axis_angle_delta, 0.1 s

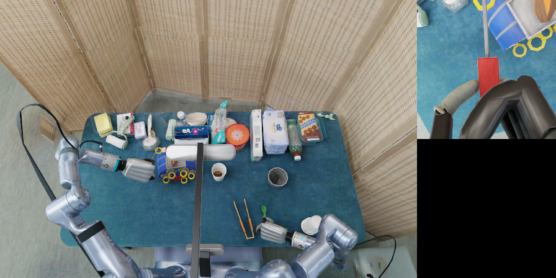R 235 -265 40, 42 2 -91, -5 100 0, 30, tips -9 92 120, -23 123 145, -32 79 99, -43 85 79, -59 88 69. L 400 249 264, 26 9 -96, -38 -90 -19, 23, tips 12 95 115, 34 124 143, 27 81 76, 46 85 70, 60 86 57. Camera 16 -24 1303, 45 2 -89, 3 -100 -1

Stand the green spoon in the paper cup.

right position: 0.0 0.0 0.0; rotation: -0.48 -0.03 0.87 0.1; gripper: 2.8
left position: 0.5 0.2 -0.5; rotation: -0.02 -1.00 0.04 0.3; gripper: 0.0; thumb: 0.0 0.0 0.1; index: 0.0 -0.1 0.0
